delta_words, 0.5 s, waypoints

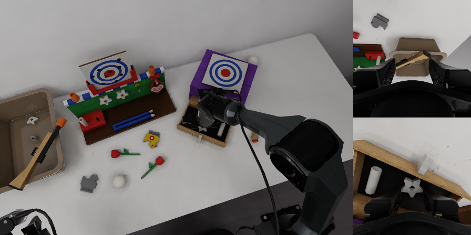R 91 745 290, 0 99 14, -100 0 -5, 40. L -343 558 -34, -30 79 54, -89 -2 -45, 55. Camera 767, 0 92 39, 100 0 0

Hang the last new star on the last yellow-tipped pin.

R left 6 up 53 away 2 tipaway 1 tipleft 3 close 6 L right 0 open 1
